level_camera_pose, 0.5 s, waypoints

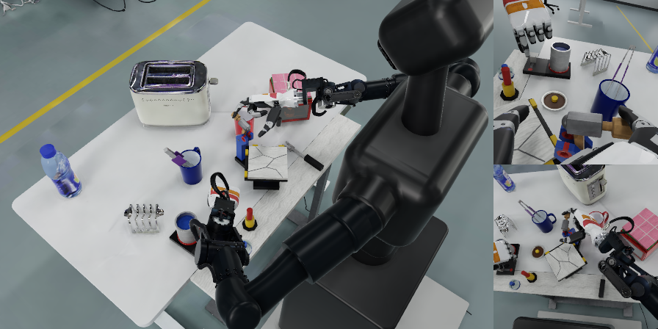R -1 942 841, -61 34 -71, -79 -17 59, 88, tips -15 79 203, -18 189 212, -23 117 143, -43 121 142, -62 127 142. L -50 1020 586, 0 100 0, 14 0 99, 32, tips 1 119 183, 6 177 185, 14 135 130, 34 139 128, 53 146 128. Camera 1135, 0 81 59, 100 0 0
R500735460439534429421483559088t500500500i500500500m500500500r500500500l500500500 L488755396500600500514500599032t500500500i500500500m500500500r500500500l500500500

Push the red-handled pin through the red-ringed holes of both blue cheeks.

R500735460439534429421483559090t500501500 L499756401499600500514500599038
